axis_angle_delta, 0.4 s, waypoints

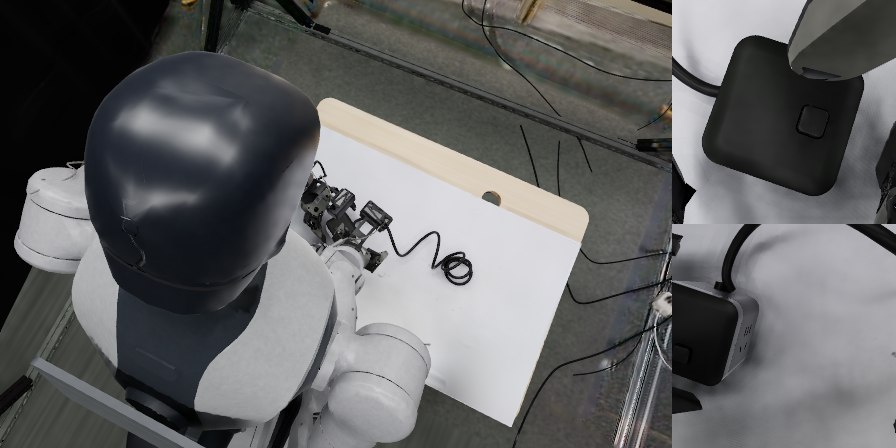R 275 -112 90, 55 -2 -84, -21 -97 -12, 121. L 300 -37 39, -16 -75 -64, -98 21 -1, 101. Camera -7 -178 1291, 24 11 -96, 44 -90 0

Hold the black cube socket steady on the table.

right position: 0.2 0.9 -1.3; rotation: 0.03 -0.35 -0.94 0.8
left position: 0.1 0.1 -0.1; rotation: 0.13 0.75 -0.64 0.7; gripper: 5.0
